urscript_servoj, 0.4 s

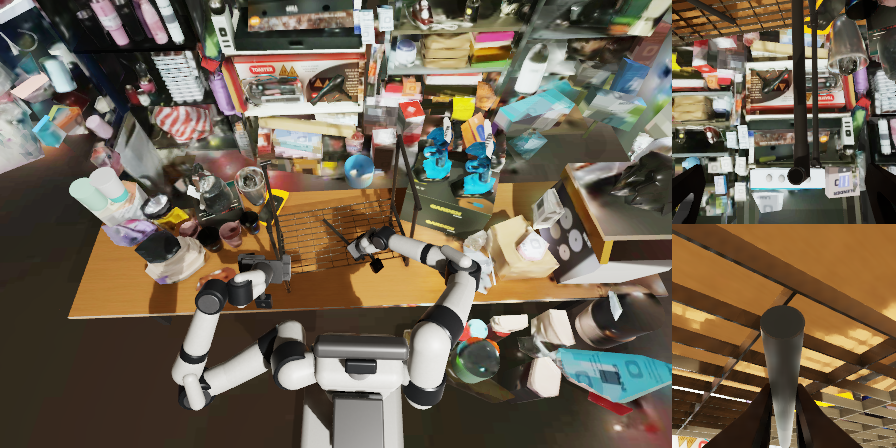R joints -62 26 -79 -86 -100 -39 -15, 470 0 151, 34 31 -89, -67 75 0, 13. L joints 38 71 116 -142 21 -69 -87, 280 246 477, 77 -1 -64, 2 100 1, 89. Camera -144 29 1389, 50 3 -86, 2 -100 -2
servoj([-1.0818, 0.4576, -1.3713, -1.5089, -1.7388, -0.6745, -0.2592]) # right
rq_move(218) # right
servoj([0.6650, 1.2476, 2.0267, -2.4816, 0.3660, -1.1995, -1.5181]) # left
rq_move(2) # left

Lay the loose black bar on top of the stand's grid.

servoj([-1.0807, 0.4563, -1.3713, -1.5068, -1.7404, -0.6705, -0.2591]) # right
rq_move(142) # right
